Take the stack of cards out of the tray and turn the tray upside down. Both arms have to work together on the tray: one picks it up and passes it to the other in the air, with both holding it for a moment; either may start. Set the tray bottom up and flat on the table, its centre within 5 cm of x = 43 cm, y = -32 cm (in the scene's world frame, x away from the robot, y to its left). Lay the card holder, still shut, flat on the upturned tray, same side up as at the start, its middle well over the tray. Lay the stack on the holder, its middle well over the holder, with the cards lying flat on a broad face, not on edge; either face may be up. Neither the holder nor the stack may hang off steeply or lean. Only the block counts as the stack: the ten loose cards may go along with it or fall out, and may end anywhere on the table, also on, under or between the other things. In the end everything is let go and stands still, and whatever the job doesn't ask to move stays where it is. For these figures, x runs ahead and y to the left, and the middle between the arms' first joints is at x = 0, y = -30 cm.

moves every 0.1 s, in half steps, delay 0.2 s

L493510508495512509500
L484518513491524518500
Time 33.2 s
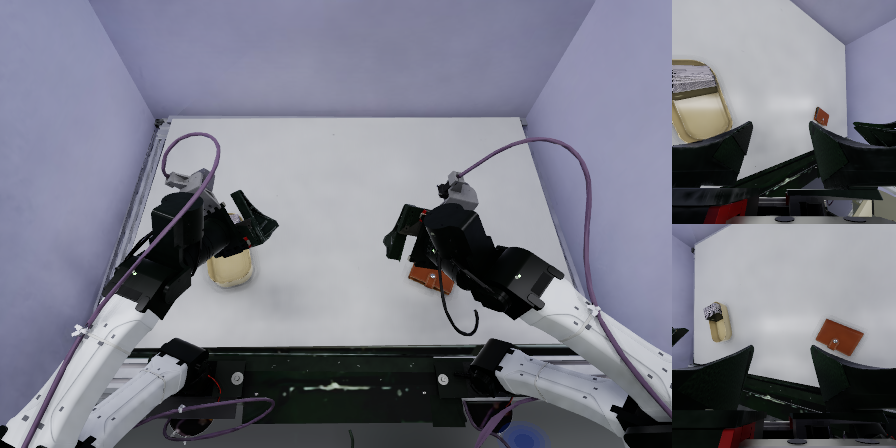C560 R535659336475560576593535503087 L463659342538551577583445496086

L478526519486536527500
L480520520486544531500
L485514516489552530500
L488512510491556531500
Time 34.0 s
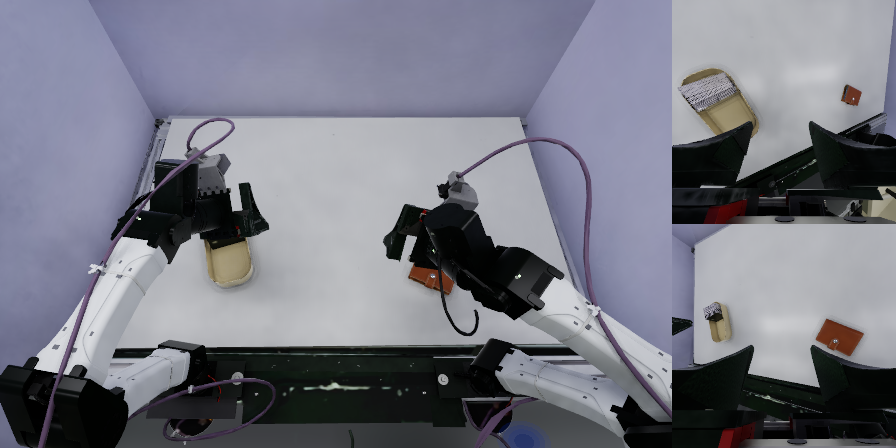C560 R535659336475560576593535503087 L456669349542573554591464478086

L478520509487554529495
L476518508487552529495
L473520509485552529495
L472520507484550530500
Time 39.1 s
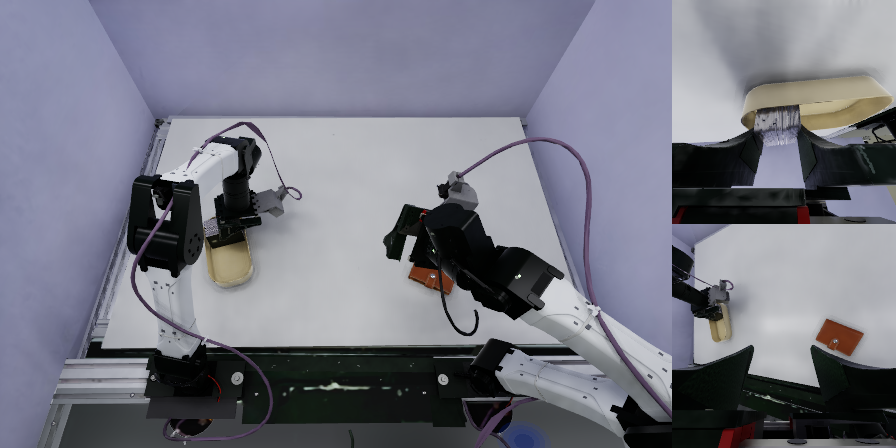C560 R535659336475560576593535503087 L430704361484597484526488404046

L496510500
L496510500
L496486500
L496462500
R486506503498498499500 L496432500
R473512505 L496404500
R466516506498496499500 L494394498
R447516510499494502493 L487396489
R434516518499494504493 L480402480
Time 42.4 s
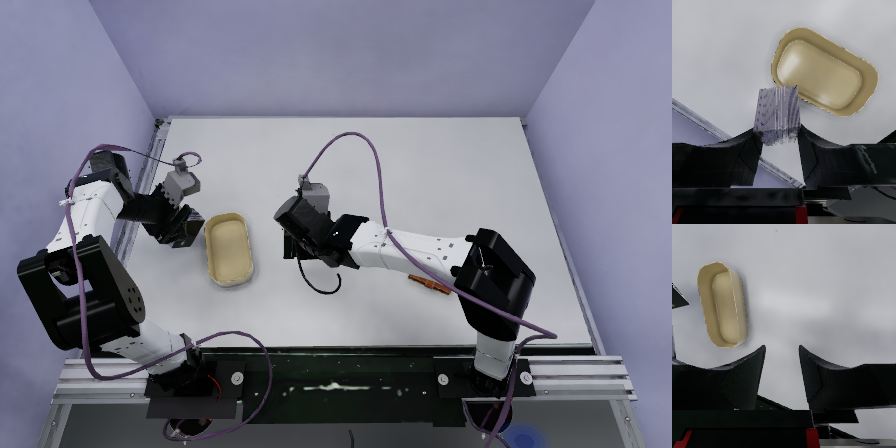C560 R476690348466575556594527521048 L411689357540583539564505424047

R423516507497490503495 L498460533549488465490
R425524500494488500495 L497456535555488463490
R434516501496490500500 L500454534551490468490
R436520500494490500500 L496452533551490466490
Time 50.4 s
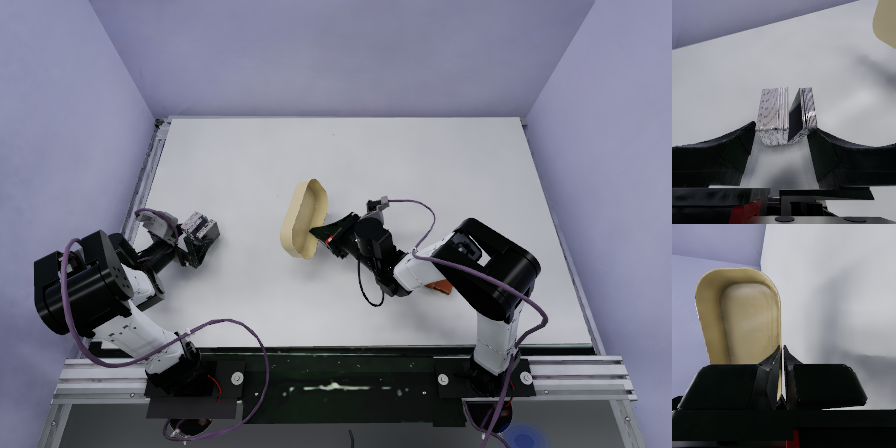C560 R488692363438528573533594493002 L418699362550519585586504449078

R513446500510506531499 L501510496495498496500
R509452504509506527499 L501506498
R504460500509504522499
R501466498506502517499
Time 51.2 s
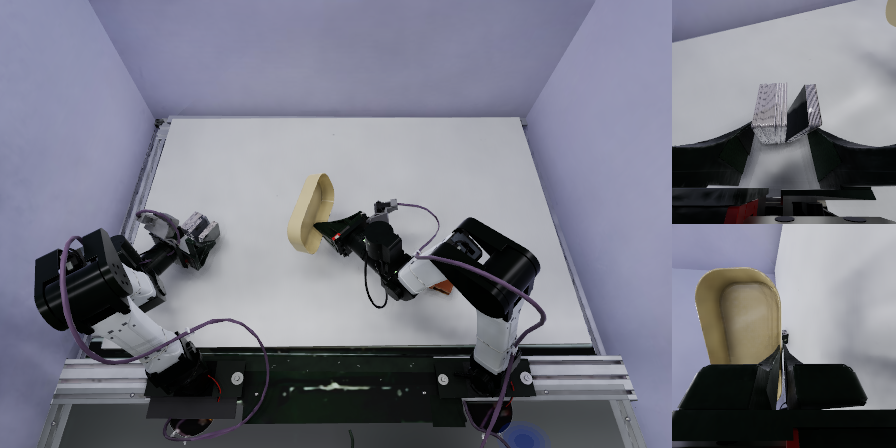C560 R490688364437519576522597493002 L418701361549520585586501450078

R498476499505502508499
R498482499504502506499
R500490500
R502494501
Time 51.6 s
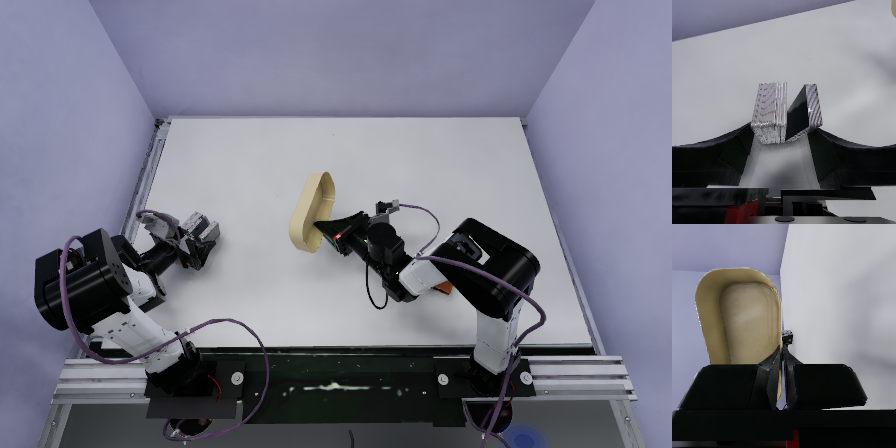C560 R490686364437515577518598495002 L418701361549520585586501450078

hold
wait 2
L495476492
L489452483
L485412473
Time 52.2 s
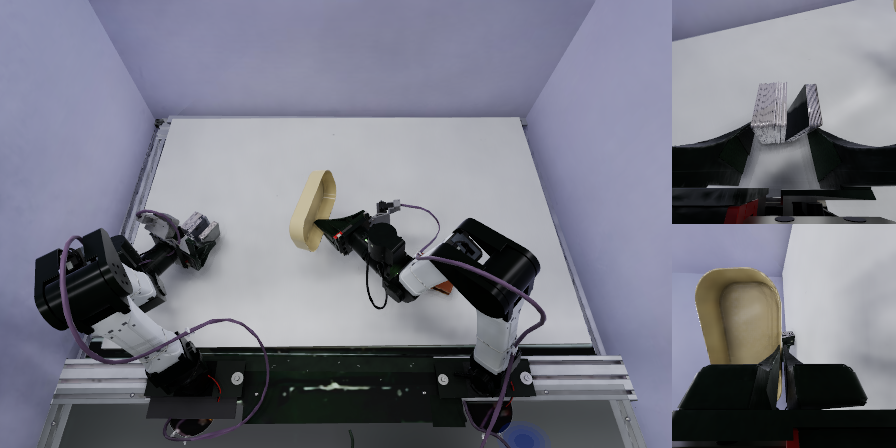C560 R491685364438514577517598496002 L418701361549520585586501450078

L480380463
L506384468489504500500
L537400475473504498500
L579432483453504495500
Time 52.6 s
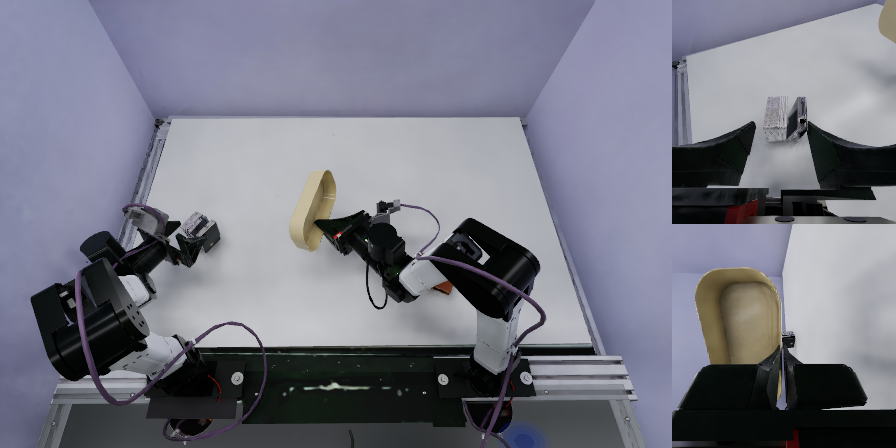C560 R491685364438514577517598496002 L415684359546518587588507452078

L600456488439498497500
L604468490430490499500
R498504499 L595468493428484503500
R498504499 L577472493434478505500
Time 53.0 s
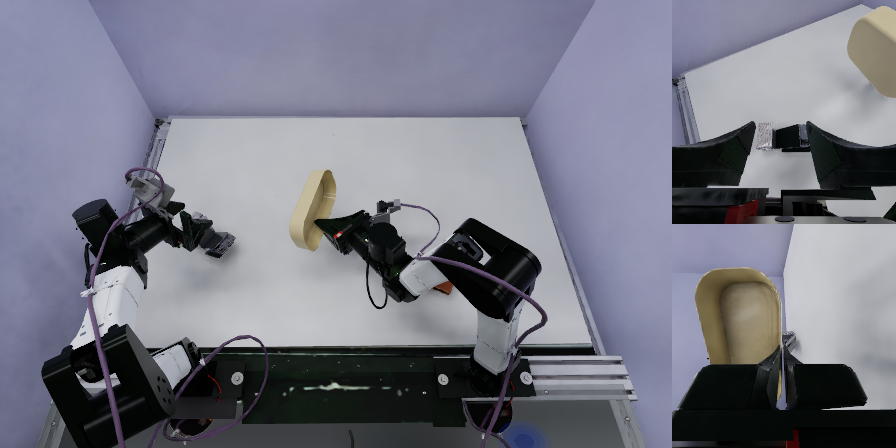C560 R491684364438513577516599496002 L431670359552533579583501445078

R500504500 L565476492442476506500
L556486493446476508500
L558488494450478509500
L560478499456480509500
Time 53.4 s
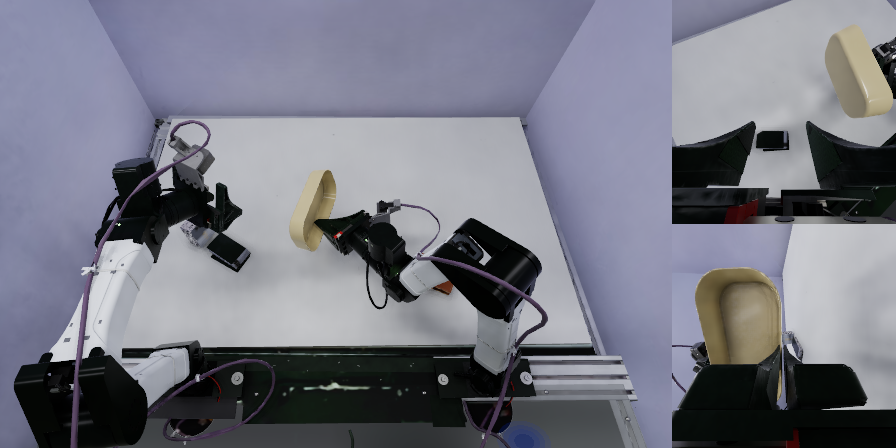C560 R491685364438514577517598495002 L447665360549554568585489448078

L549474499465482508500
L551472502462482509500
L553474501460482511500
L543476499465484508500
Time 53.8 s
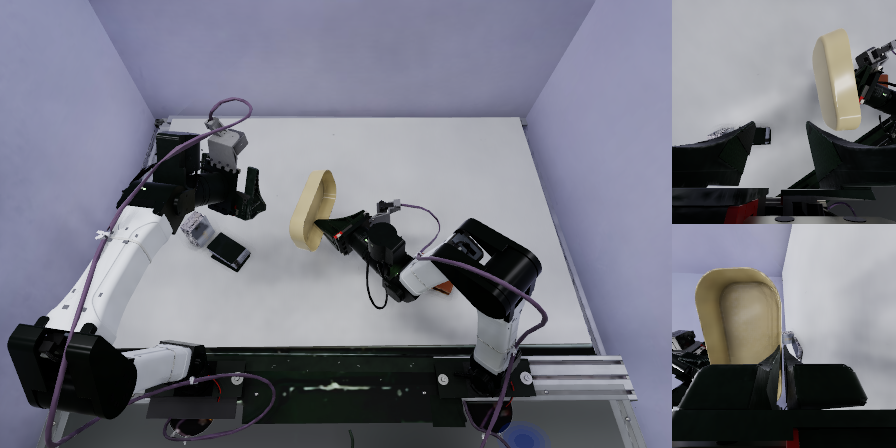C560 R491685364438514577517598495002 L458662361544569558587483454078

L548478497465486508495
L548480492460486509495
L546476496465488508500
L551478494467490509500
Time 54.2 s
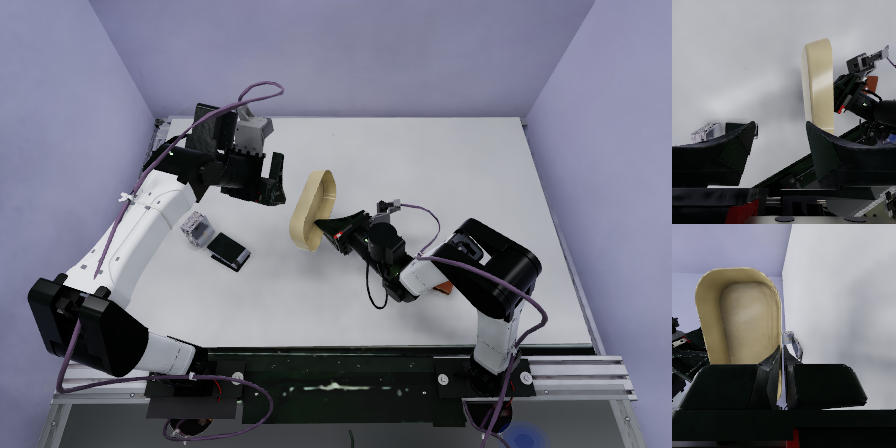C560 R491685364438514577517598495002 L468659363539579547589480460074

L540486485469490510500
L533482487471490508500
L528482487476492508500
L515486484481492506500
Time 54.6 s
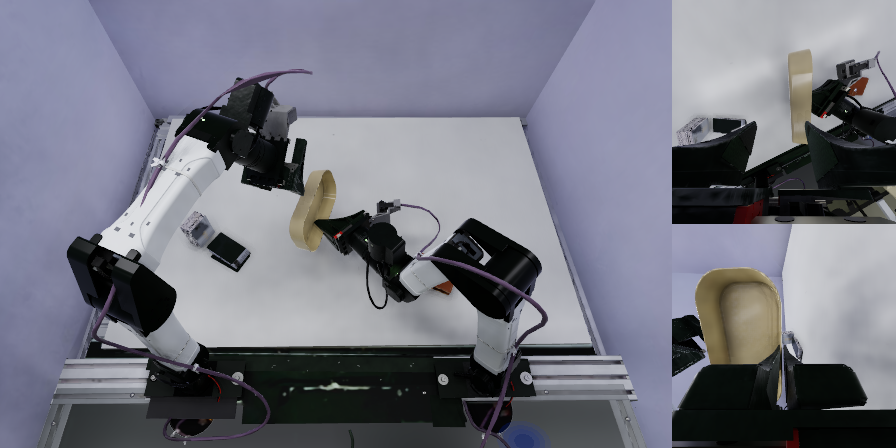C560 R491685364438514577517598495002 L479657364536586536591477465074

L510486485483494504500
L506486485485494505500
L508484490488496504500
L510486491490496505500
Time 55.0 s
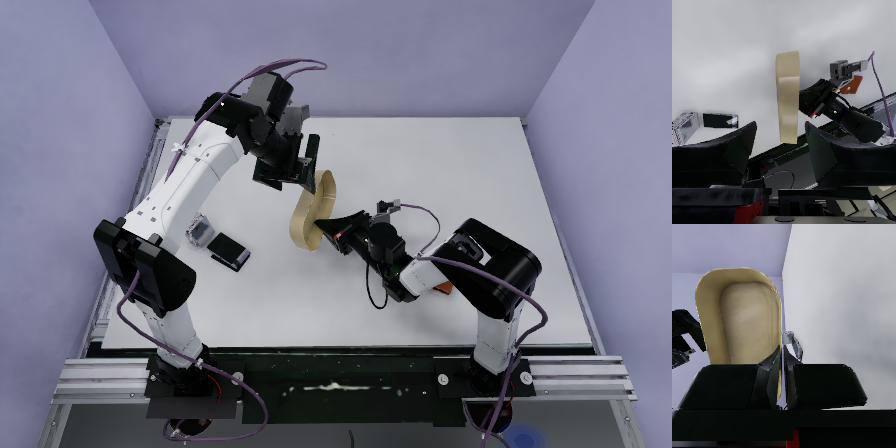C560 R491685364438514577517598495002 L483656364534590528592475469074

L509488488490498505500
L510488491490496503500
L505488491492498504500
L499488491495498502500
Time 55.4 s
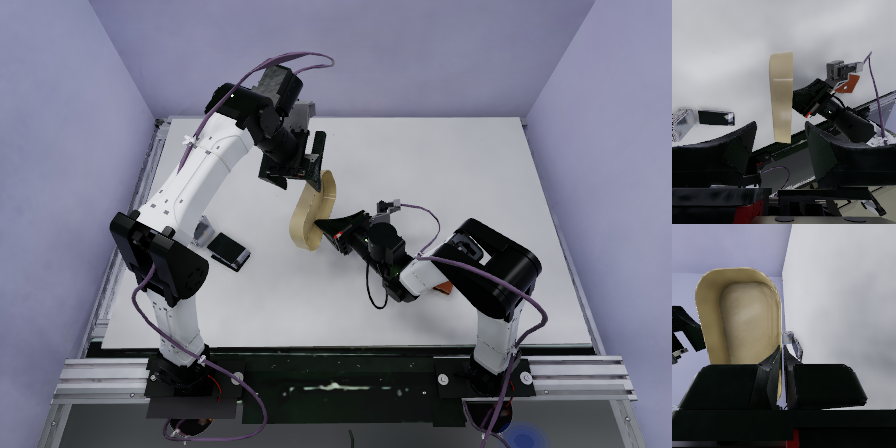C560 R491685364438514577517598495002 L486656364533591525592475470074

L495488490
L493488491
L494488493
L493486495
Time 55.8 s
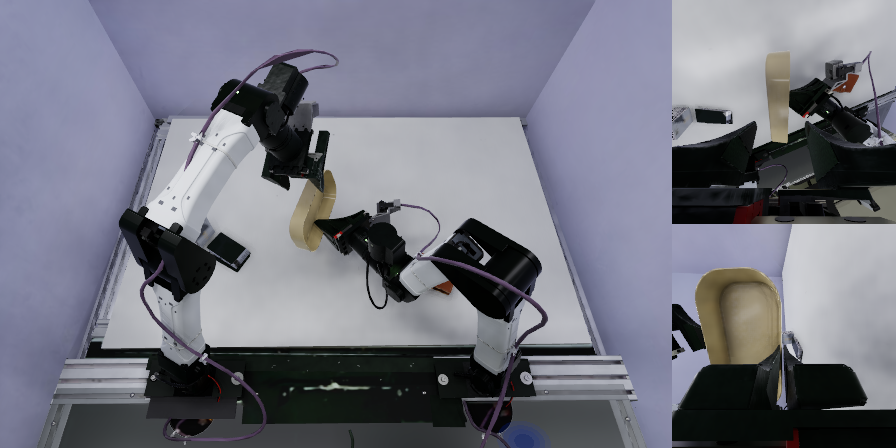C560 R491685364438514577517598495002 L486656364532592522592475471074

L495488496
L497490497
L496496499
hold
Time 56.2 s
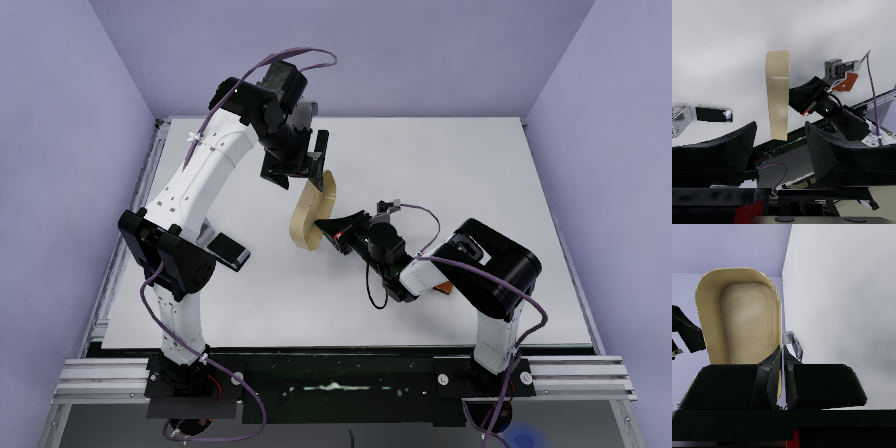C560 R491685364438514577517598495002 L486654363532592523593475471074

hold
hold
hold
L499516502500502500488
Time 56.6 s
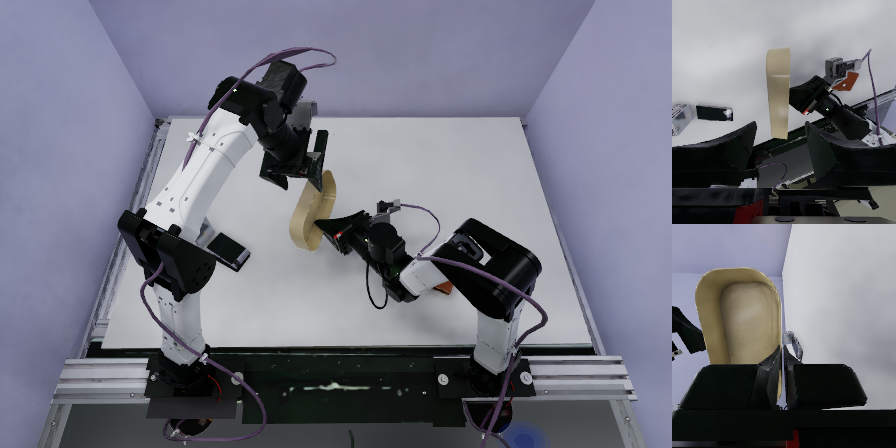C560 R491685364438514577517598495002 L486654363531592522593475472074

L497532501501504503488
L502548501501504503492
L504546500
L509524504510504495500
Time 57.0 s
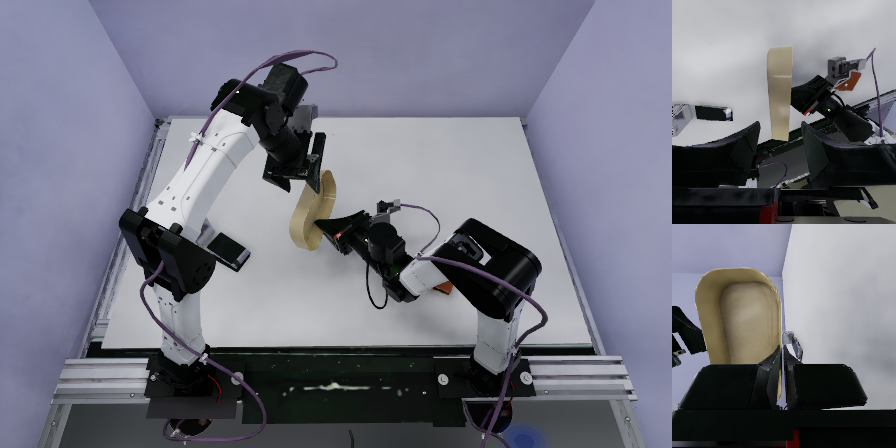C560 R491685364438514577517598495002 L485660362529594518593476473062

L512506507514504492500
L512496507515504493500
L513498505513504494500
L512502502510502495500
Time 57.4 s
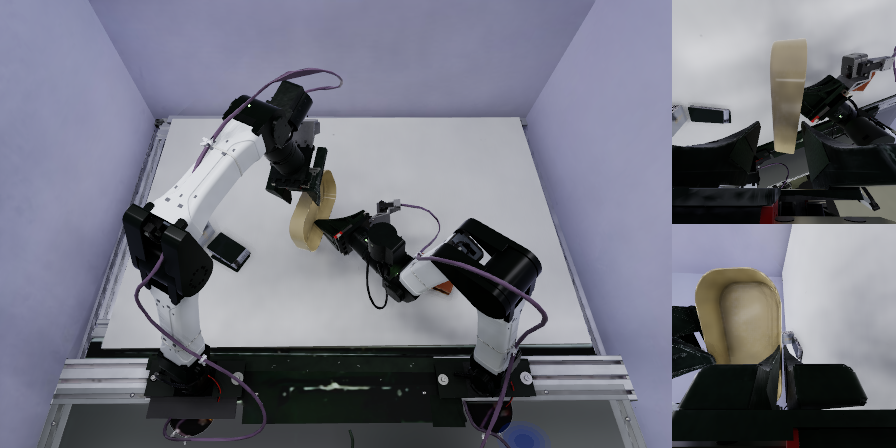C560 R491685364438514577517598495002 L485666362529594518593477472062

L508500501508502495500
L506500500508502495500
L506500500508502495500
L504496500508502495500
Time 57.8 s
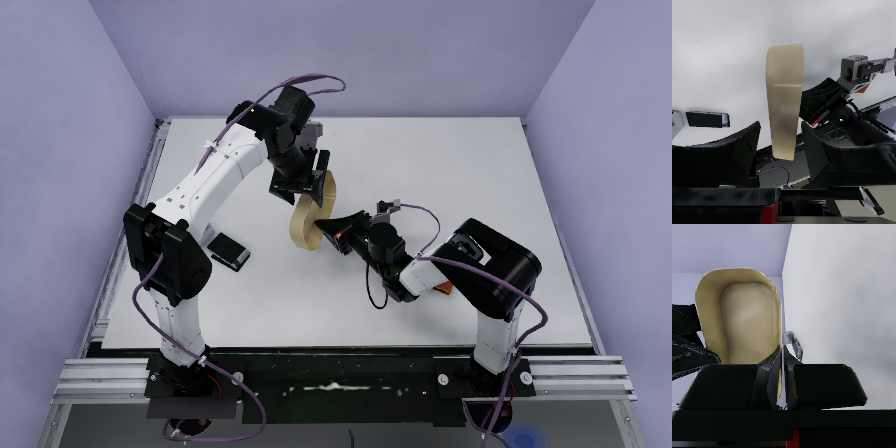C560 R491685364438514577517598495002 L487668362529594519593477471062

L504492500508502495460
L504488500508502496460
L505486498508500496469
L496488500507500498487
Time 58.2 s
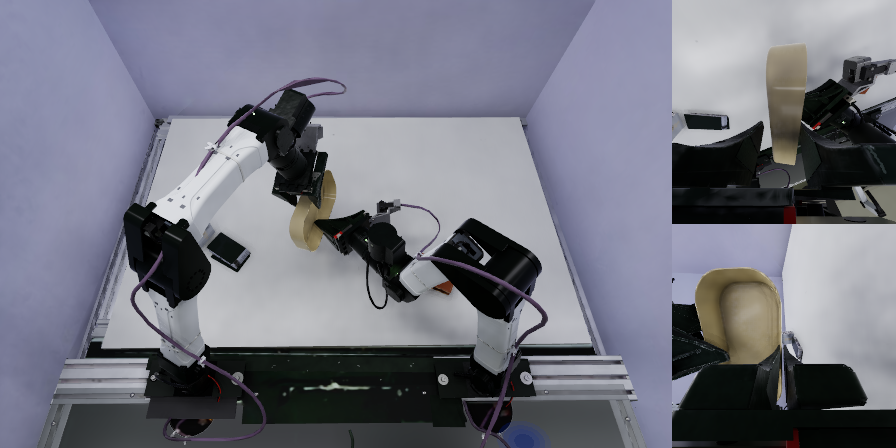C560 R490685364438515577517598495002 L488670362530594519593476470035

L497488501508500496487
L496488500508500496487
L498488499505500498490
L500490500
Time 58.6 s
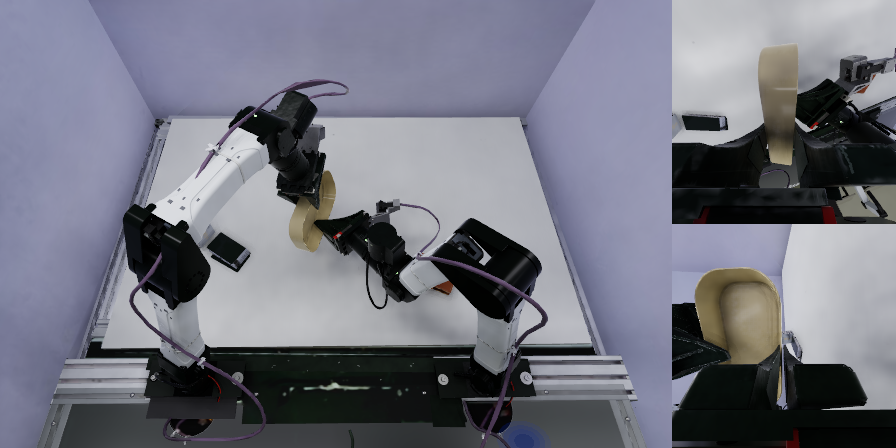C560 R490685364438514577518598496002 L488669362530593520592476470035

L501492503
L501492503
L501492503
L501492503
L501492503
L501492503
L501492503
L501492503
L501494503
R501504498 L499496502
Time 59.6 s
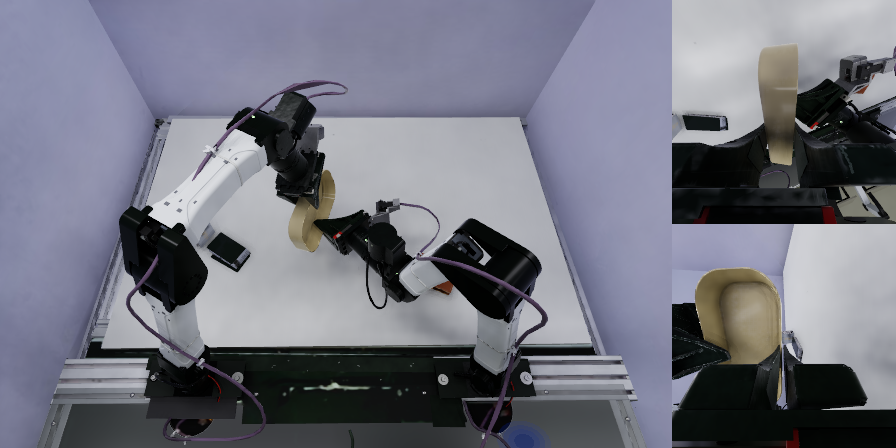C560 R490684364437513577517598497002 L488669361530593521593477470035

R503506499 L499496504
R503506499 L499498502
R502506501 L499498502
R503508499
R503506499
R503506499
R503506499
R503506499
R503506499
R501506498
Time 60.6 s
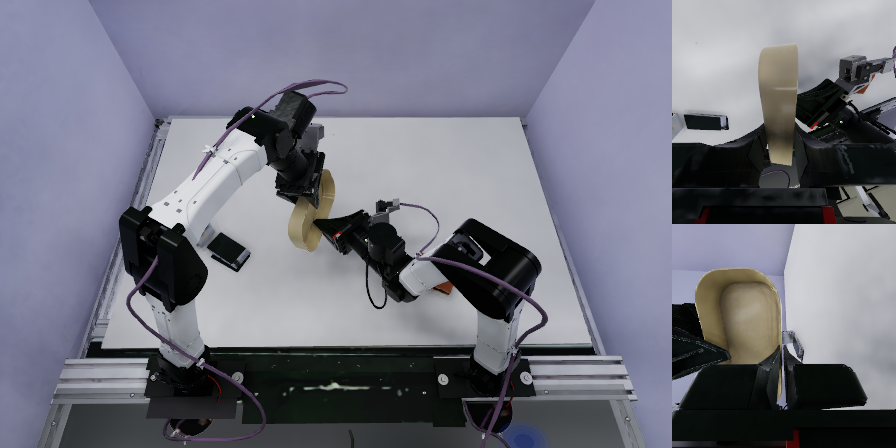C560 R490684364437513577517599497002 L488668361530593521593477470035

R501506498
R503506499499500497529
R503506499499500497529
R501506498501498496524
R496498499508496495500 L503512497
R515498478509496493500 L503518497493500502490
R531496456507496492500 L503518497495500502490
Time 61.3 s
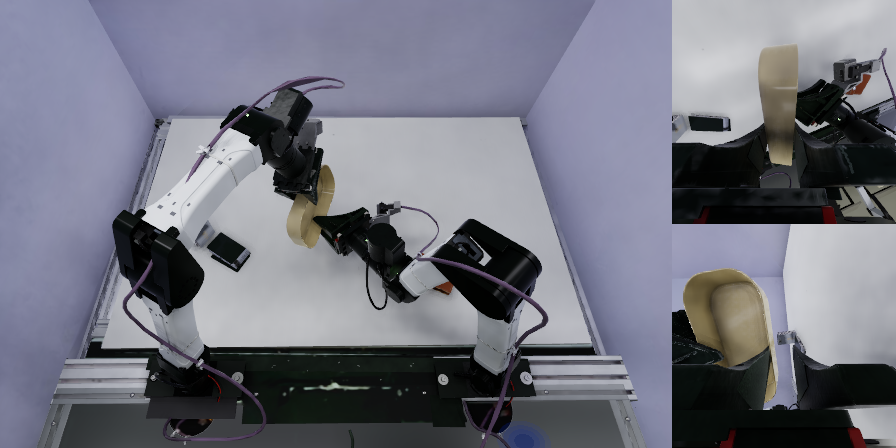C560 R491685364438515577513599492030 L487666362532592524592477469035

R547490443509494488500 L511516504505510508490
R553490445511490483500 L516516515520518516490
R553488462515484471505 L524514522530528522490
R549484471519474460505 L530514522536534524490
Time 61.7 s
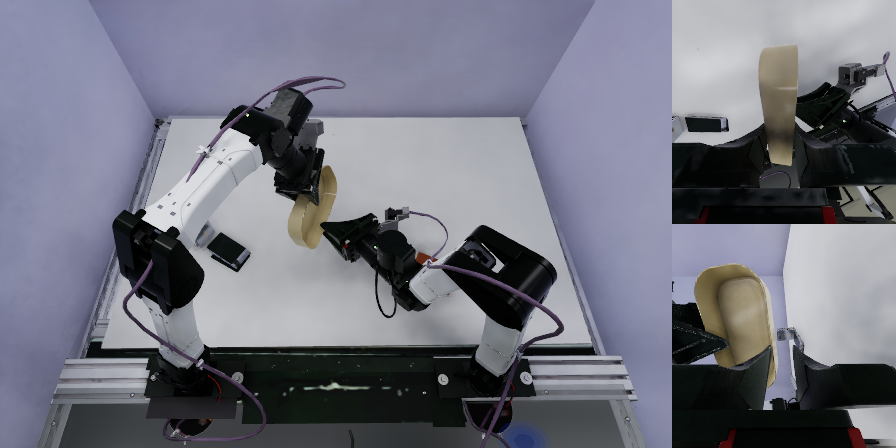C560 R497684357438515577515599493030 L488666363532591525591477466035

R549482478521468455507 L531516520538536525490
R548488475521462450500 L526520522539536527490
R544504467517458444507 L519522522539534527490
R546518464514456439505 L519514522541536526490
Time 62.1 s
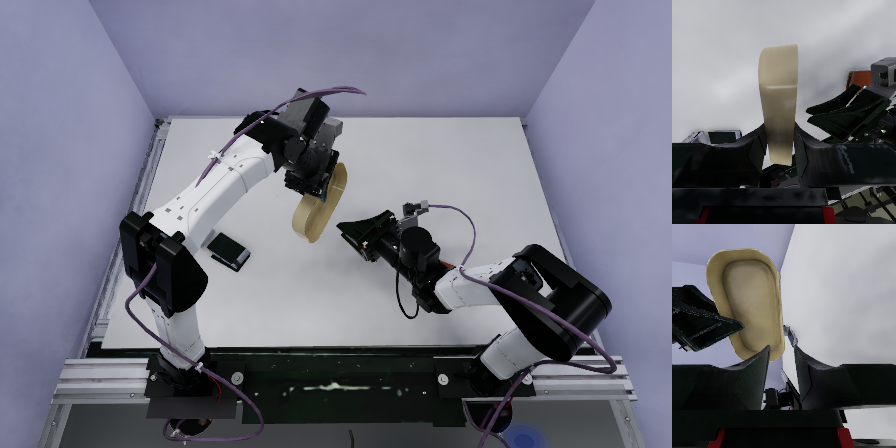C560 R507676356436517575529596503037 L493667365530589535585492448035

R546516464514456439507 L519508522545536523490
R544504467515454442500 L519502522547536522490
R543494471518454445507 L521500525549536523490
R543492471518454447505 L524500528550536521490
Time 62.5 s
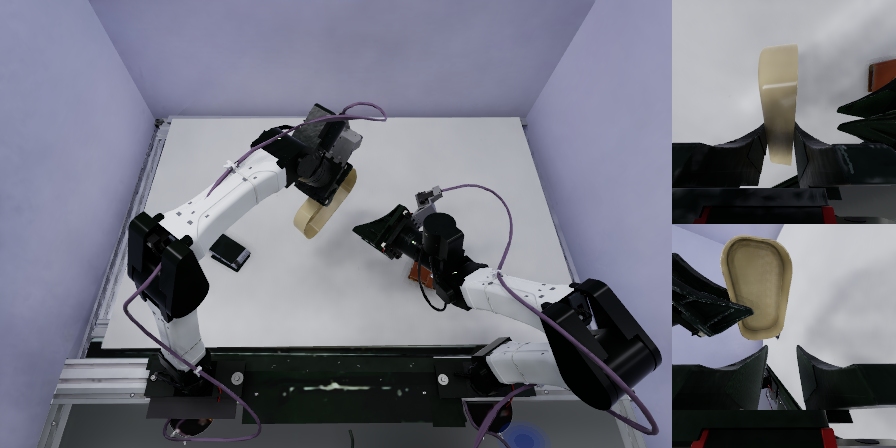C560 R516677352432530567551585513044 L496671367528585545574511434035

R544498467516454446507 L524504528550536521490
R546502468516454446500 L524506526550536521490
R548504469518454447507 L524506526550536521490
R550506470517454449500 L526502527550536521490
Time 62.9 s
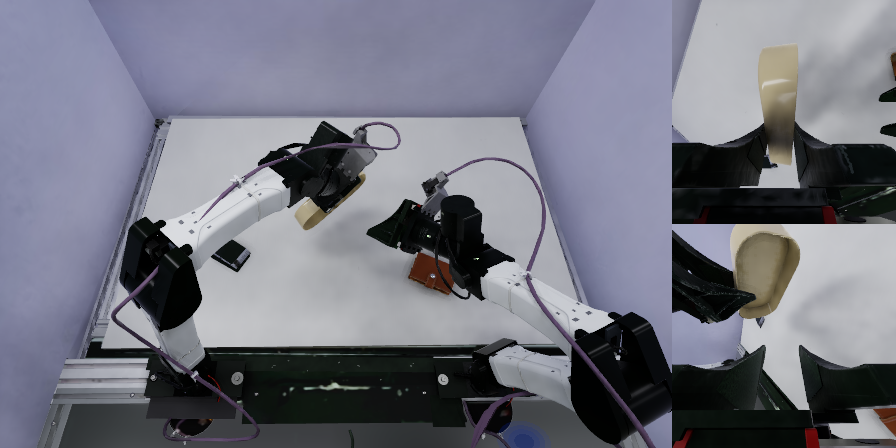C560 R524675350432543559566570526052 L498674370529578556559531426035

R549508467518454451507 L527502525551538519490
R548508469518454451500 L525504524552536520490
R545510470519454454506 L526506522553538518490
R544510474519454454500 L528504523553536518490
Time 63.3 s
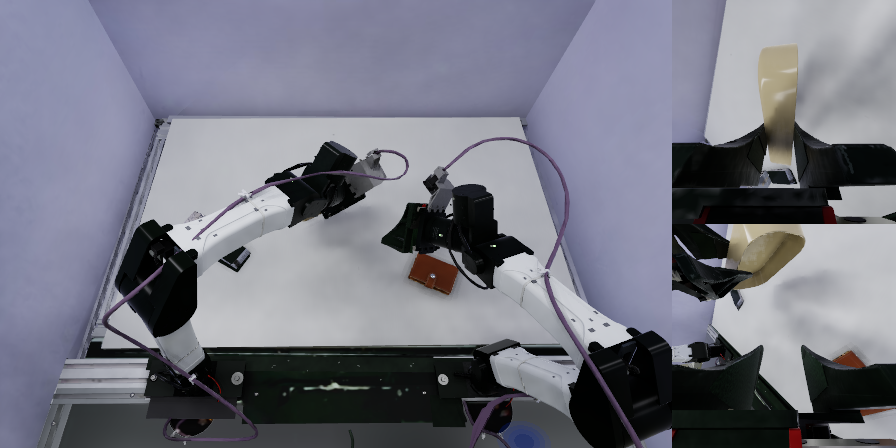C560 R532678347435556552576551540059 L500678372533570563541550424035

R541510477519454454506 L530502522554538516490
R539510481521456455500 L530498522554538516490
R538510484521458455507 L531500520552538515490
R538512489523460455500 L532502516552538515490
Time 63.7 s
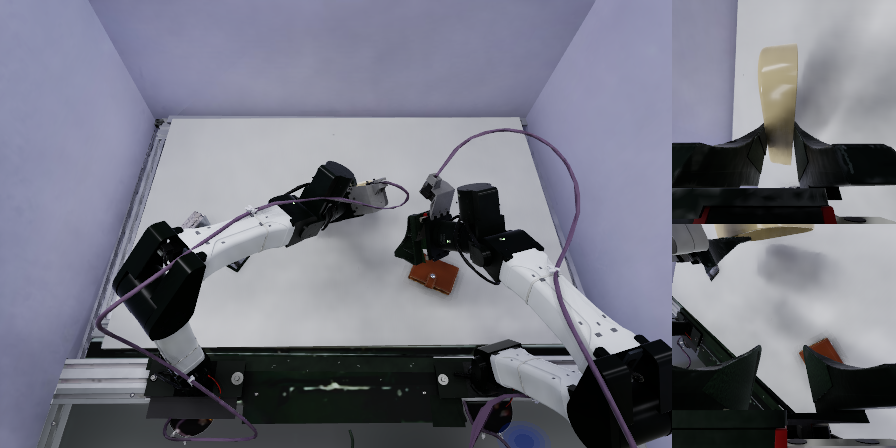C560 R539681342440567544577532555065 L502683375539560570521568430035

R540514491523462455507 L535508515550540514490
R538514495523462455500 L536518513549542516490
R538516495523462455506 L536530511547542518490
R534522494521462455500 L535536509544542519490
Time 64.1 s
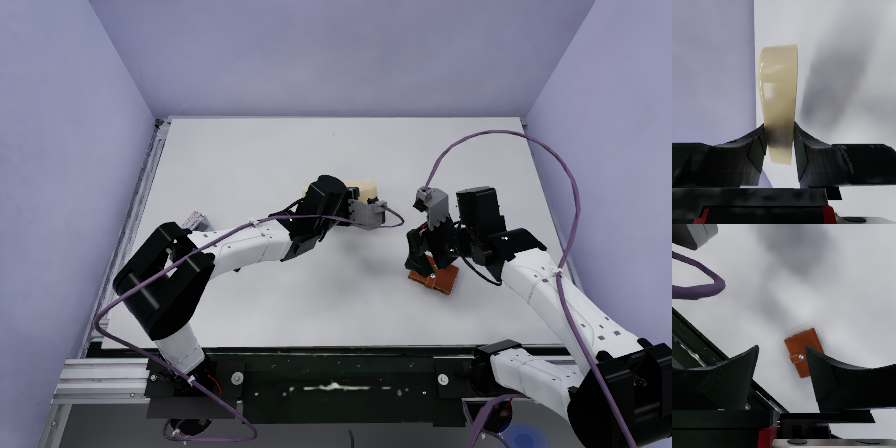C560 R545686339449576541573512568073 L504684378547547574504583445035

R532528489519460454506 L532542506539538515490
R532538484518462453500 L525540507536532513490
R530540483514466458506 L518544504526522505490
R526534486511470466500 L512546502518514503490
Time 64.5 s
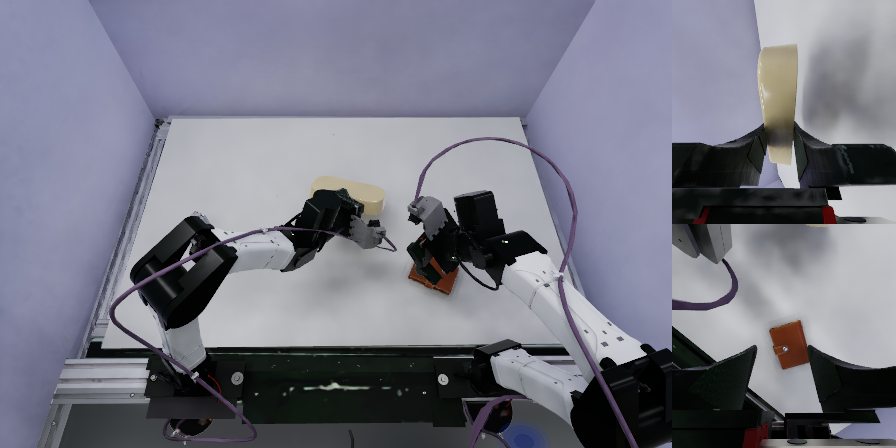C560 R551689338459581542563491577079 L508690379557539572487591461035

R519524494509474471500 L510546497511510500490
R514518497508478478500 L506544496505506498490
R506514496504480482500 L502536494
R504514495506482485500 L500534494
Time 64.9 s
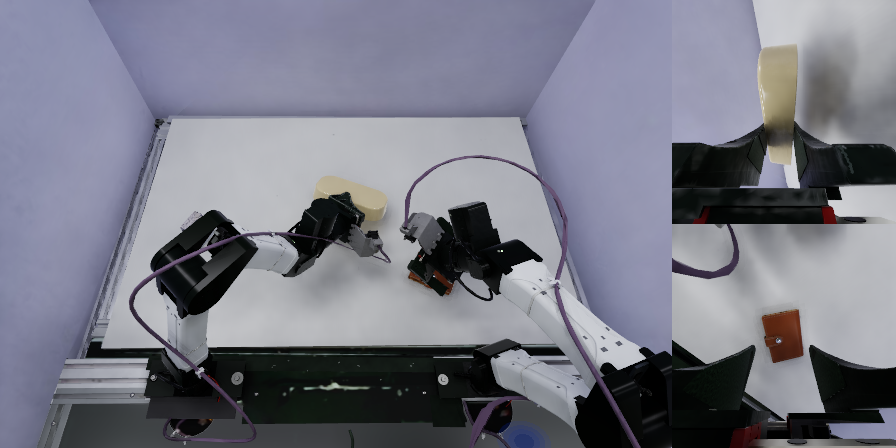C560 R555693336468585542553480582082 L510695380560536572483593468035

R503512497505482487500 L498536493
R504516495506482485500 L498542493
R503516497506482485500 L496546492
R503516499506482485500 L495548490
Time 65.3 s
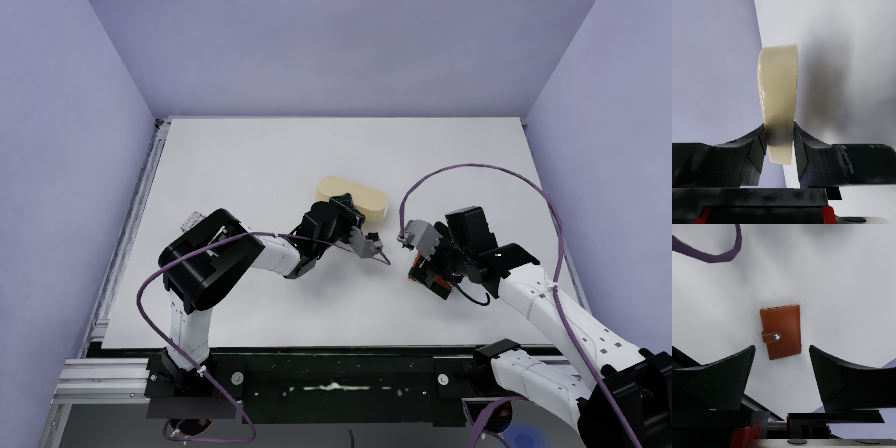C560 R557696335472586542549475584082 L510696381560534572485594469035

R499510502506484489500 L495542490
R495504507507486494500 L495534492
R492500510506488496500 L496528492
R489498511505488498500 L495526492
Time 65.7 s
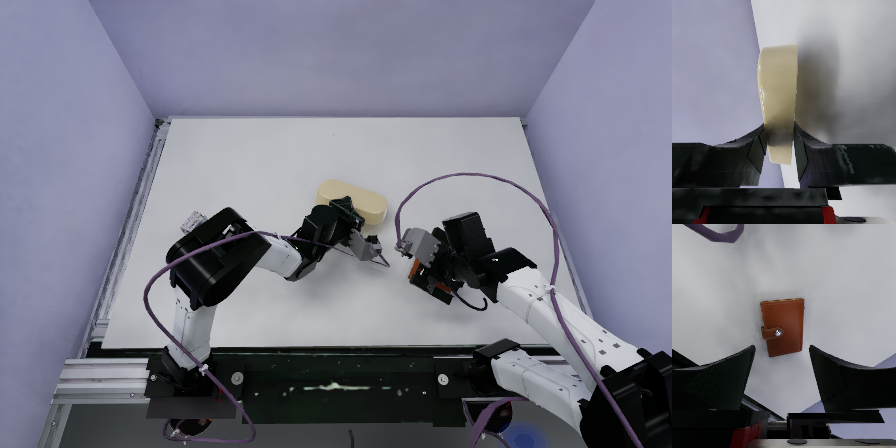C560 R558698333476588541544472585082 L510699381560534572484594469035

R488498508504488500500 L495526490
R488500508504490500500 L495528490
R489500507504490501500 L495526492
R492500505502494501500 L498518495
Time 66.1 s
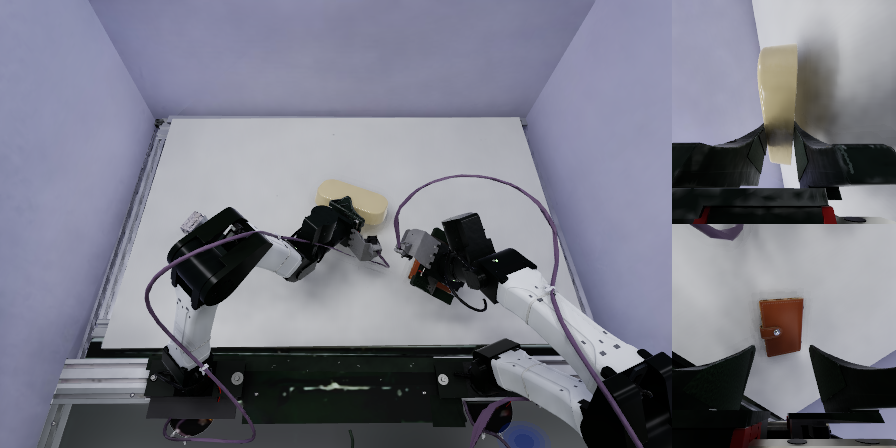C560 R558698334476587542542470586082 L510700380561534572485594469035

R495502502 L498518495
R498504499 L498516495
R497504497 L498516495
L498516495495500502490
